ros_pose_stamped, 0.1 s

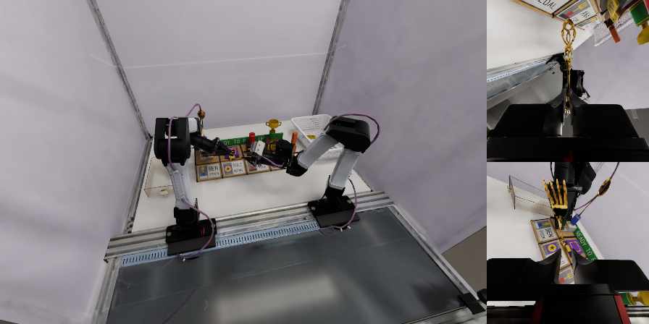R 251 38 161, 52 85 -1, 70 -43 57, 24. L 260 102 173, -12 -83 -54, 71 -46 53, 7. Camera -432 176 756, 72 -14 -68, -19 -98 0
right_pose: {position: {x: 0.2506, y: 0.0380, z: 0.1609}, orientation: {x: -0.487, y: -0.516, z: -0.690, w: 0.143}}
right_gripper: {position: 0.0239}
left_pose: {position: {x: 0.2602, y: 0.1021, z: 0.1733}, orientation: {x: 0.820, y: 0.315, z: -0.236, w: 0.416}}
left_gripper: {position: 0.0073}

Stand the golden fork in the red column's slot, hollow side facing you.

right_pose: {position: {x: 0.2493, y: 0.0403, z: 0.1667}, orientation: {x: -0.477, y: -0.516, z: -0.697, w: 0.144}}
left_pose: {position: {x: 0.2604, y: 0.0973, z: 0.1921}, orientation: {x: 0.809, y: 0.306, z: -0.232, w: 0.445}}
left_gripper: {position: 0.0000}
